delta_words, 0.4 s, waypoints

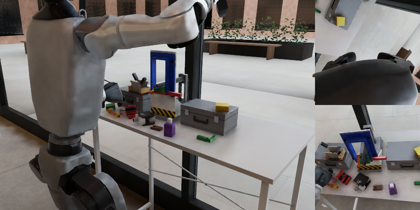R 183 -34 824, 32 74 59, -1 -62 79, 40, tips -26 62 129, -27 111 126, -56 47 56. L -200 356 1128, -21 72 66, 96 1 29, 53, tips 14 46 127, 13 108 132, 44 34 51. Camera 381, 0 30 95, 100 0 0

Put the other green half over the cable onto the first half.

R right 0 tipaway 0 open 6t500500500i500500500 L left 4 down 13 away 5 tipaway 0 open 5t500501500
